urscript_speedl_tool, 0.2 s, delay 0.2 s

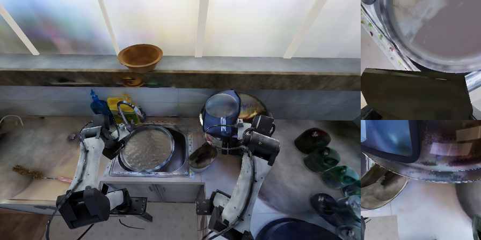R 238 574 303, 2 88 47, 100 2 -8, 98. L -331 702 378, -5 94 33, 74 25 -62, 59. Camera 887, 0 79 62, 100 0 0

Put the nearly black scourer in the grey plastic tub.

speedl(in_tool([-0.054, 0.047, -0.011, -0.16, -0.02, 0.29]), a=5) # right
rq_move(0) # right
speedl(in_tool([0.089, 0.117, -0.010, -0.04, 0.17, 0.08]), a=5) # left
rq_move(118) # left
